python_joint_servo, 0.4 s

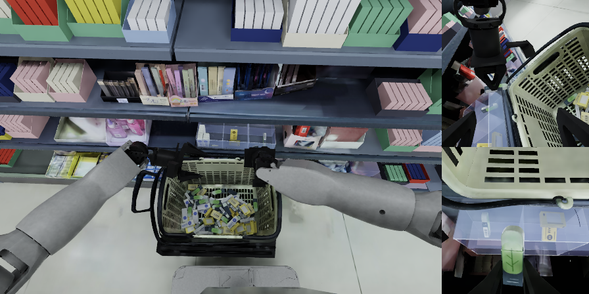R joints -39 -38 80 100 90 8 63, 551 -72 542, 66 -3 -75, 2 100 -2, 19. L joints 17 48 -44 -86 8 -50 49, 472 124 604, -8 -97 -24, -72 22 -66, 75. Torso joints -520. Base. Camera 160 61 1260, 50 0 -87, 0 -100 0
right.servo_j([-0.689, -0.672, 1.402, 1.750, 1.576, 0.142, 1.101])
right.gripper.move(0.019)
left.servo_j([0.297, 0.831, -0.769, -1.503, 0.141, -0.876, 0.854])
left.gripper.move(0.075)
torso.move(-0.520)
base.move(0.000, 0.000, 0.000)

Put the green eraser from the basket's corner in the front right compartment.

right.servo_j([-0.681, -0.664, 1.354, 1.703, 1.630, 0.106, 1.081])
right.gripper.move(0.007)
left.gripper.move(0.076)
base.move(0.000, 0.000, -0.001)
